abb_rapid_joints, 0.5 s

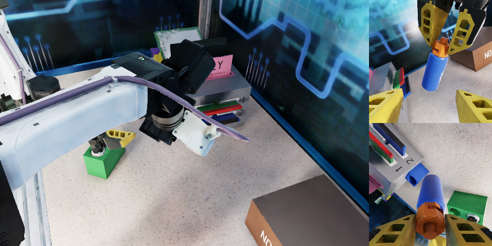R joints 26 95 90 -55 -22 86, 339 -67 214, 24 54 -81, -73 -45 -52, 26. L joints -63 92 29 64 -38 20, 275 -5 189, 91 -42 0, -40 -85 -34, 53. Camera 160 -514 658, 32 67 -67, 91 -41 3
T_ROB_R: MoveAbsJ [26.0,95.4,89.8,-54.9,-21.5,85.6], vmax, fine, tool0;
T_ROB_R: g_MoveTo 26.4;
T_ROB_L: MoveAbsJ [-62.8,92.3,29.0,63.5,-38.0,19.8], vmax, fine, tool0;
T_ROB_L: g_MoveTo 53.0;

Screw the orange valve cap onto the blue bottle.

T_ROB_R: MoveAbsJ [21.7,83.1,58.9,-5.6,-31.8,48.6], vmax, fine, tool0;
T_ROB_R: g_MoveTo 0.0;
T_ROB_L: MoveAbsJ [-50.2,80.7,22.9,58.0,-8.8,-23.9], vmax, fine, tool0;
T_ROB_L: g_MoveTo 54.4;
